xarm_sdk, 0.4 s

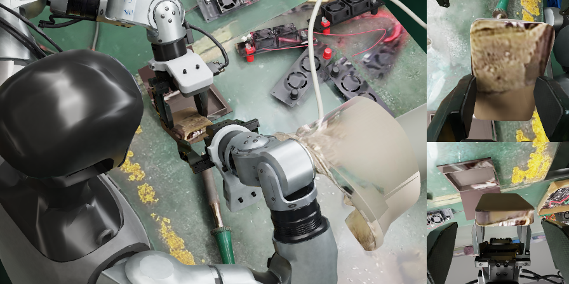R 215 11 171, 5 63 -78, -96 26 14, 74. L 218 63 131, -28 -64 -71, -96 23 17, 47. Camera -12 -275 998, 25 30 -92, 77 -64 0
right.set_servo_cartesian([215.2, 11.2, 170.9, 169.6, 38.0, -111.4])
right.set_gripper_position(764)
left.set_servo_cartesian([217.9, 63.0, 131.4, 166.5, -42.7, -94.4])
left.set_gripper_position(493)

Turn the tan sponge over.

right.set_servo_cartesian([214.1, 42.2, 144.4, 169.9, 38.9, -112.5])
right.set_gripper_position(767)
left.set_servo_cartesian([218.0, 63.0, 131.4, 166.4, -42.7, -94.5])
left.set_gripper_position(480)
